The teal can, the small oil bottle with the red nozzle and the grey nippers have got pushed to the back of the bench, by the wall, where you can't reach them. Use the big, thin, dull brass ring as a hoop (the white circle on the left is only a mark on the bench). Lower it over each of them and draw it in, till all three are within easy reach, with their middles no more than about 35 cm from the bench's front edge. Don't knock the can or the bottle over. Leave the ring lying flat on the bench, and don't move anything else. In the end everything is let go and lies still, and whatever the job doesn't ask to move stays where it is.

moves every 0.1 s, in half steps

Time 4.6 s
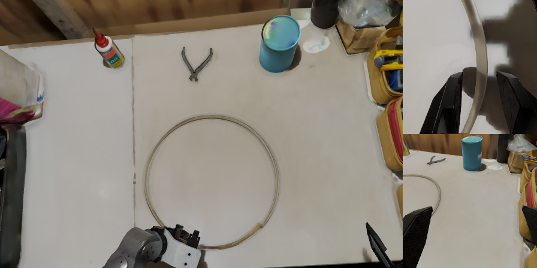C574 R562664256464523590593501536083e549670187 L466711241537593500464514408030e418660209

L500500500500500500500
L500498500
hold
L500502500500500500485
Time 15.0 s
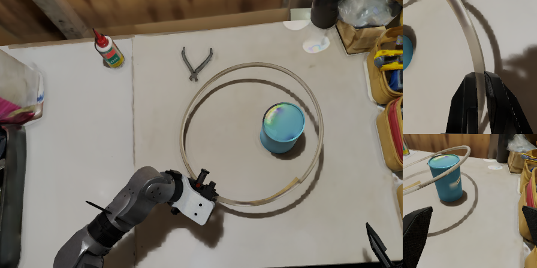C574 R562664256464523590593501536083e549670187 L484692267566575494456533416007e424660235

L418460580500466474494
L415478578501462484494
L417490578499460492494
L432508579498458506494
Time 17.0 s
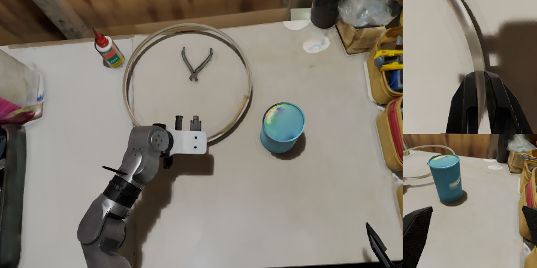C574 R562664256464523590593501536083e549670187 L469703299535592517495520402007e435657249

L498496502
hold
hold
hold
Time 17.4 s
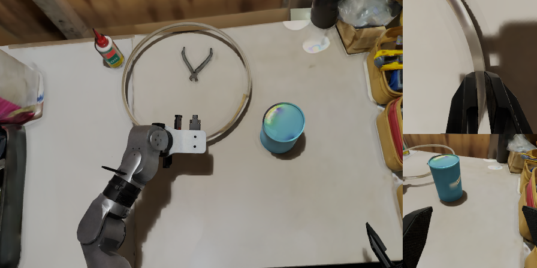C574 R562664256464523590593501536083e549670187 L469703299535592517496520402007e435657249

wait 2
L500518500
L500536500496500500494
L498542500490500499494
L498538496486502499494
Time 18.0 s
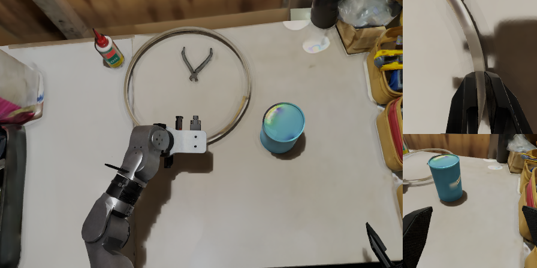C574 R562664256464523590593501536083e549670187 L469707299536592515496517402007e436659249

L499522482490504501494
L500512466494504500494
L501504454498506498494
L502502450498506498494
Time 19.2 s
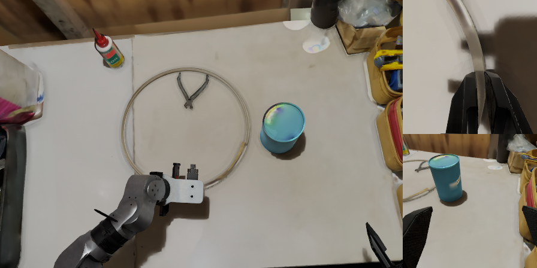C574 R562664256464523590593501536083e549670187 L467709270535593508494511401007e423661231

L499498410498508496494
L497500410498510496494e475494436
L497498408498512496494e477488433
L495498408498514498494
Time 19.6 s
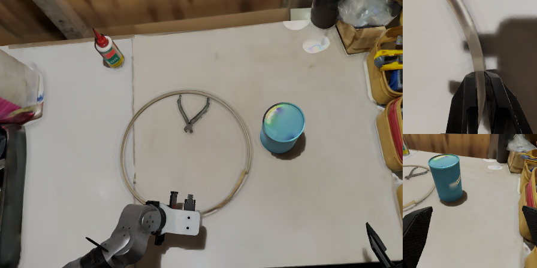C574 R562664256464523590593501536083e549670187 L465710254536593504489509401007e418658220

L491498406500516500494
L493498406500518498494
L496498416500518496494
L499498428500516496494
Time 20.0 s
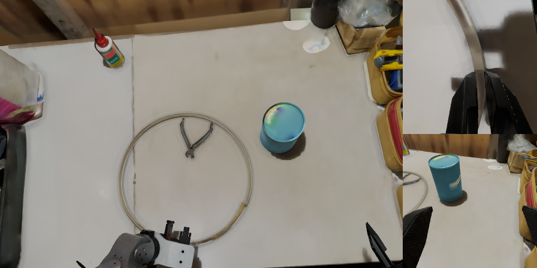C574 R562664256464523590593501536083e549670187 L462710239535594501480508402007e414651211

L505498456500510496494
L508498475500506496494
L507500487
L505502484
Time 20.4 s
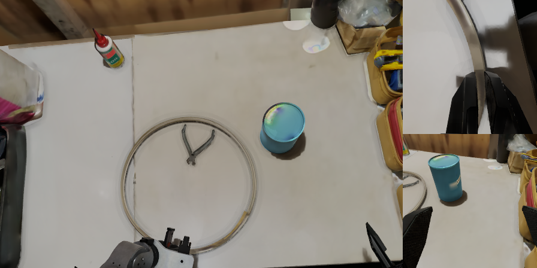C574 R562664256464523590593501536083e549670187 L462709237536593502477511403007e413648209

L503504484494500498494
L503504482494500498494
L503504486
L503502490
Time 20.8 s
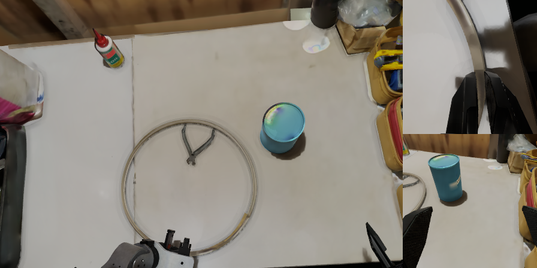C574 R562664256464523590593501536083e549670187 L463709235537593500477510403006e413648209

L502502494
L502502496
hold
hold
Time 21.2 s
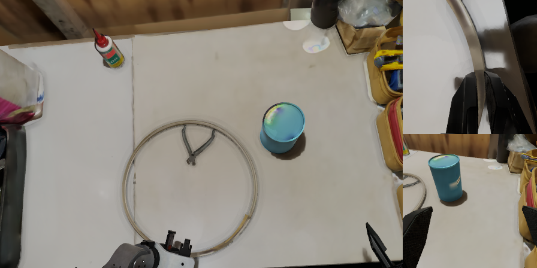C574 R562664256464523590593501536083e549670187 L463709235537593500477509403006e413648209

hold
hold
L497494520504500500494
L499490540508498499494
L483486563522494498494
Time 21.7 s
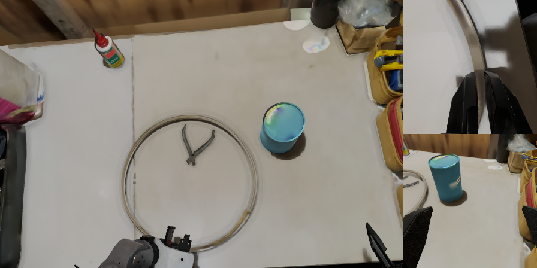C574 R562664256464523590593501536083e549670187 L462708239537593503477512403006e413648210

L465488575530488498494
L447486594540486499494
L440482615548482499494
L437476627548480501494
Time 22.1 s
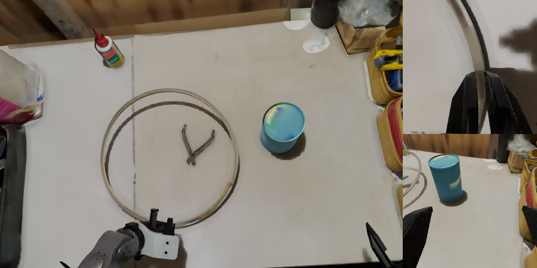C574 R562664256464523590593501536083e549670187 L454707254536590526485533407006e413645209

L435470633546478501494
L440460635538474501494
L439456631532470504494e506534528
L445452624520462503494e509538545
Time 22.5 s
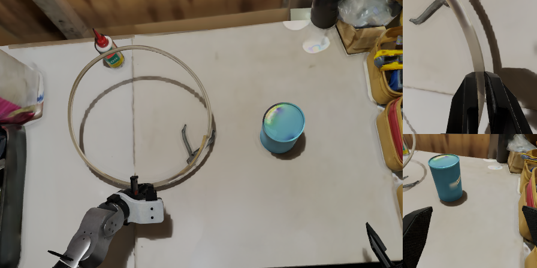C574 R562664256464523590593501536083e549670187 L445701276530581550498553415006e414649214

L442452618510454503494
L436466615498454504494
L434488607490454501494
L436504585488462499494
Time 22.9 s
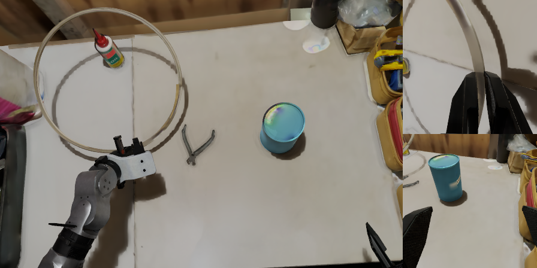C574 R562664256464523590593501536083e549670187 L437695297518581556519553417006e417654226

L440512560490470501494
L458506533494482502494
L477496518500490502494
L489488511
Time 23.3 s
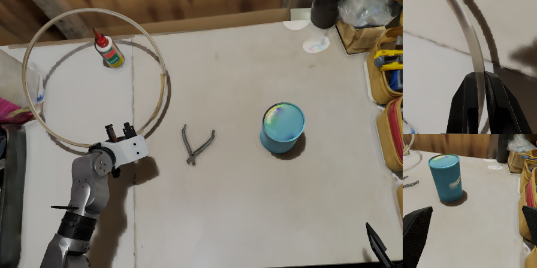C574 R562664256464523590593501536083e549670187 L432699301512584552526548416006e420655232

L493484513506498500494
L493484513506498500494
L495482512506498500494
L495482512506498500494
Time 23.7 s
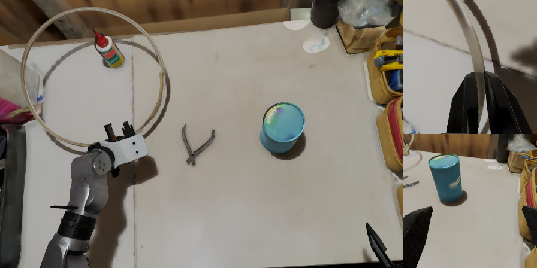C574 R562664256464523590593501536083e549670187 L432698302512584553527549417006e420655232

L495488508
L496494504
L498496502
hold
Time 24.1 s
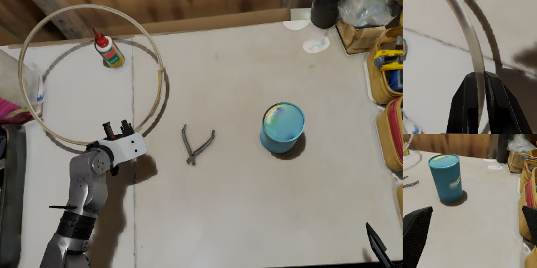C574 R562664256464523590593501536083e549670187 L431697303512583554527550418006e420655232

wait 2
L502506496494500496494
L505514490487500493494
L509528483477500488494
L517540479469500482494
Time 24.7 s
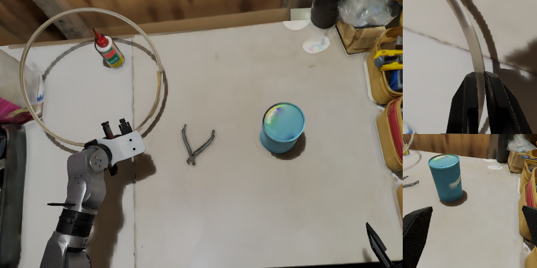C574 R562664256464523590593501536083e549670187 L431698302514586549530543415006e421655234

L515544481464500481494
L511544481462500479494
L507544485464502481494
L503542488467502482494
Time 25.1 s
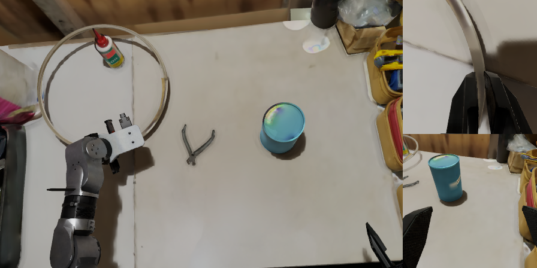C574 R562664256464523590593501536083e549670187 L433704301525591532534523409006e425655240

L503536488473502486494
L501534486477500490494
L502524472486500495494
L503516460492500499494
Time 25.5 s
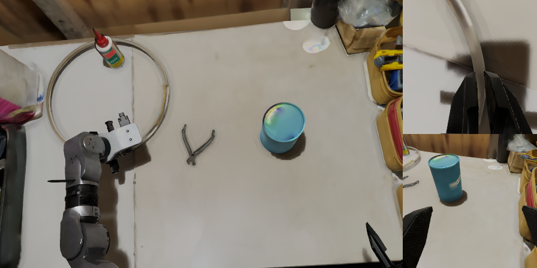C574 R562664256464523590593501536083e549670187 L432709298529593522536511407006e427655243

L508504451
L517496457502500496494
L518494451502498496494
L518496445
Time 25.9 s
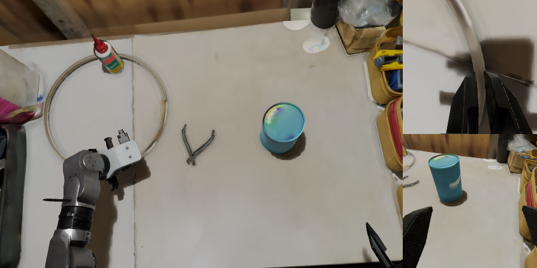C574 R562664256464523590593501536083e549670187 L432710288528594522537511408006e421656233

L519498430500496496494
L518498420502494496494
L520498412502494496494
L522496414504496494494
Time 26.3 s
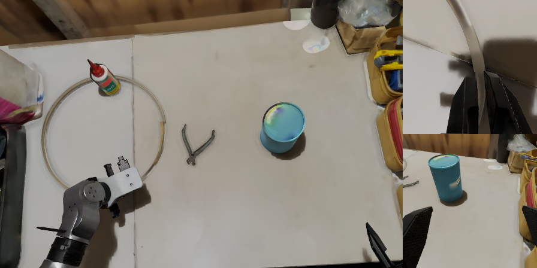C574 R562664256464523590593501536083e549670187 L433711273527594522540510409006e416654219

L520496410504494494494
L517496407504494496494e495482410
L515496403502492496494e503482406
L513498401502492498494
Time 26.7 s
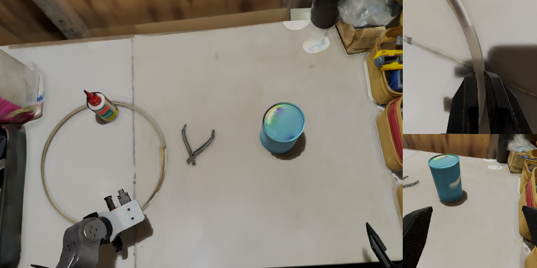C574 R562664256464523590593501536083e549670187 L434711255527593525544511411006e415649203

L509500397500492500494
L511500397502494498494
L509502409
L508502421500496498494
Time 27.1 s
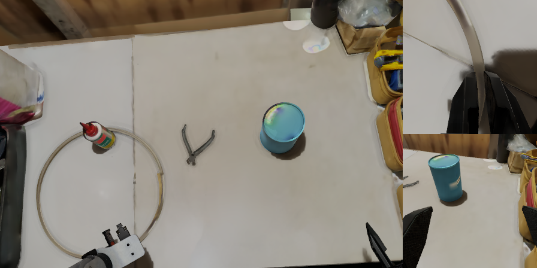C574 R562664256464523590593501536083e549670187 L435711240526593527548512413006e419644188

L506502449
L508504469
L507504485
L507504483494498496494
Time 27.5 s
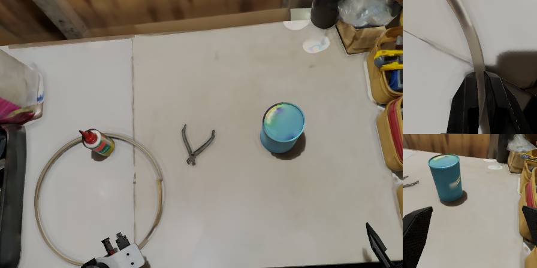C574 R562664256464523590593501536083e549670187 L435710236525592529548514413006e421642184

L509506481494498496494
L509506479494498496494
L507506483494498496494
L503504488
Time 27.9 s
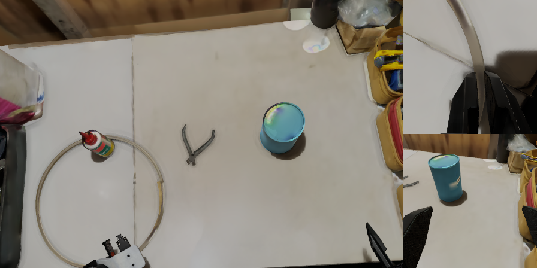C574 R562664256464523590593501536083e549670187 L435711235526593528548513413006e421642184

L503502492
L501502492
L502502494
L502502494
L500502494498500500517
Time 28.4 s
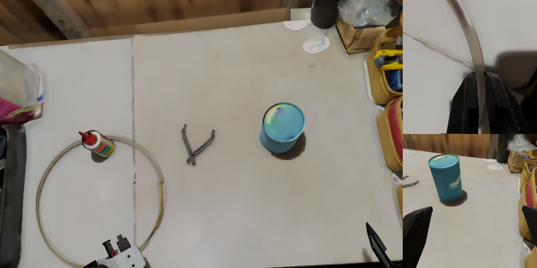C574 R562664256464523590593501536083e549670187 L436711235526593528548512413007e421642184

L500502496498500500517
L500502498500500500512
L496498506
L498498504
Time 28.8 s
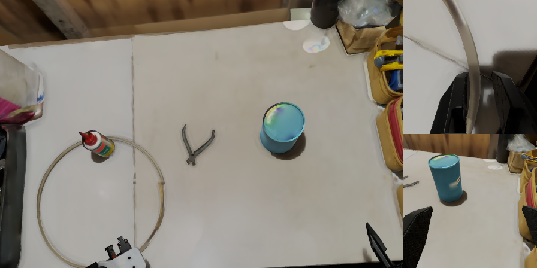C574 R562664256464523590593501536083e549670187 L436711233527593526548510413021e421641184

L498498504
L498498504
L498478504504500504500
L498458504506500504500
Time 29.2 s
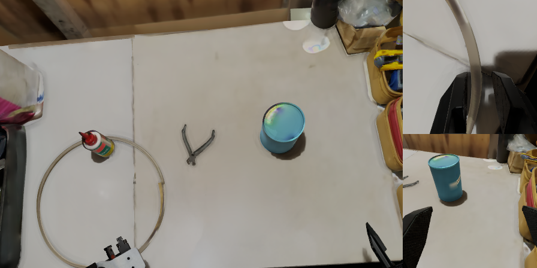C574 R562664256464523590593501536083e549670187 L435709233525593527549512413021e422640182

L493434511517500509540
L487422519525500512540
L480422528533504516540
L474428534535506517528
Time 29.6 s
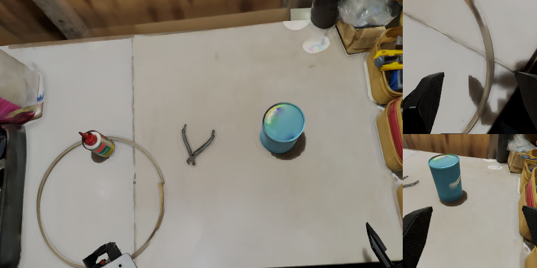C574 R562664256464523590593501536083e549670187 L432698235518590540549527417071e427634176

L478446528531506516515
L482458521525504514505
L491476511513504509500
L496488506506504504500
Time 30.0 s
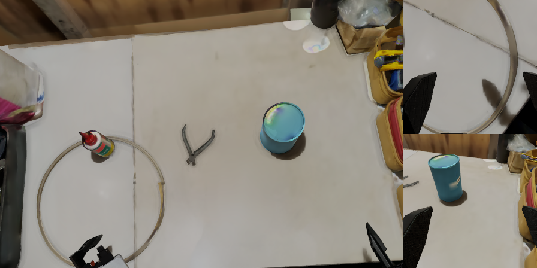C574 R562664256464523590593501536083e549670187 L429691238513585551545540421081e431633173

L500496502
hold
hold
hold
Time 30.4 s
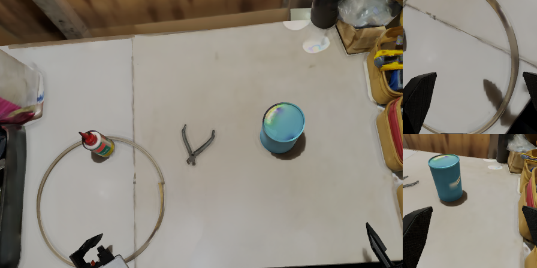C574 R562664256464523590593501536083e549670187 L430691239513585551544541420081e431633173

hold
hold
hold
hold
